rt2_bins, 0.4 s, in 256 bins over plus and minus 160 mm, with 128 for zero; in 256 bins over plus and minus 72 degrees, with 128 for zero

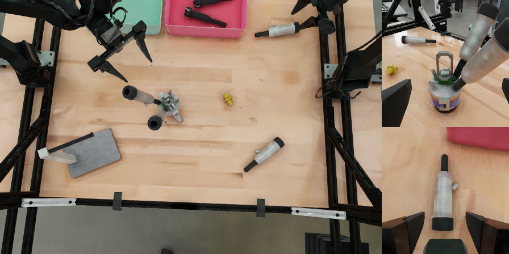R 206 -330 58, -18 56 -81, 97 23 -6, 52. L -10 135 145, -69 -67 -26, -70 72 0, 79. Camera -309 -16 884, 20 0 -98, 4 -100 0

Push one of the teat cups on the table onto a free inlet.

0 128 128 128 128 129 127 87 128 128 128 128 128 128 1
